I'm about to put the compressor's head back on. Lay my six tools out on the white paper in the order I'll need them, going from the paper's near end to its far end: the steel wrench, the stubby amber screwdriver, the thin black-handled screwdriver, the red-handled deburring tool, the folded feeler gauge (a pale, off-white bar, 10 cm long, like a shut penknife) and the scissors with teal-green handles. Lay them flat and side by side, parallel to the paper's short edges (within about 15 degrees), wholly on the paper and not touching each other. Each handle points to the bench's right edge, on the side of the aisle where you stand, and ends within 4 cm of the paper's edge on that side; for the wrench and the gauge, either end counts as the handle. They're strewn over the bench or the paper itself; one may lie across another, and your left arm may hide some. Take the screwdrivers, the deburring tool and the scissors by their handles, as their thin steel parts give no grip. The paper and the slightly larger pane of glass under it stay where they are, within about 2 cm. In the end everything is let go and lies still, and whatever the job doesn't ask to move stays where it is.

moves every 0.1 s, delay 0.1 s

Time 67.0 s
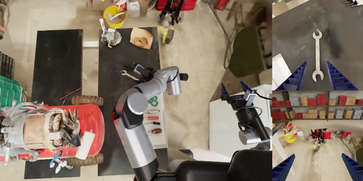C578 R628717309490525596599502510104e644711178 L500735323443576531549501587048e493648268

hold
L500502499
L500502499
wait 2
L497502501
L495503502
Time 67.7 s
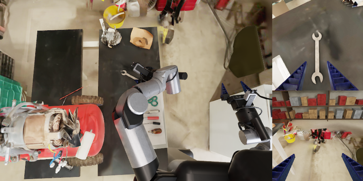C578 R628717309490525596599502510104e644711178 L499736323443576531549501587048e493648268

L493502503
L492502503
L492502503501500499500
L492502503
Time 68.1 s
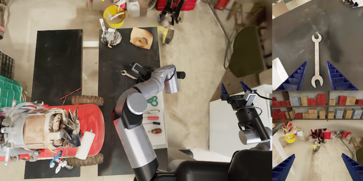C578 R628717309490525596599502510104e644711178 L497737325444576531550501587048e493648268

L495501501
L497504501
L497506501
L497507500
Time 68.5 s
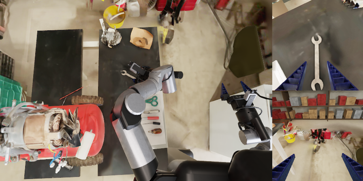C578 R628717309490525596599502510104e644711178 L496738325444577532550500587048e491649267

L498507501
L498507501e500510499
L498507501e499510499
L499508500
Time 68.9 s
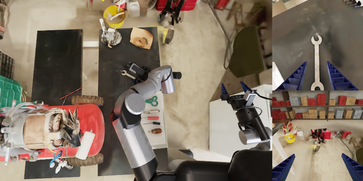C578 R628717309490525596599502510104e644711178 L494741326444576532550500587048e491652267

L499507501
L499504500
L499504500
L500506500
